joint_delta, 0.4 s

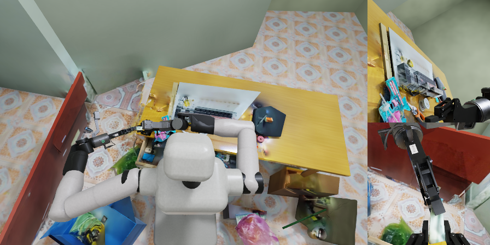R joints 69 13 -91 -95 47 21 8, 335 276 783, 10 89 -45, 95 5 31, 21. L joints 58 66 -38 -100 -96 43 -54, 330 309 790, 48 -85 -21, -28 -37 89, 26. Camera -155 39 1829, 45 -1 -89, 1 -100 2

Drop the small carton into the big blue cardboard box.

R500500500500500500500540 L500500500500500500500495
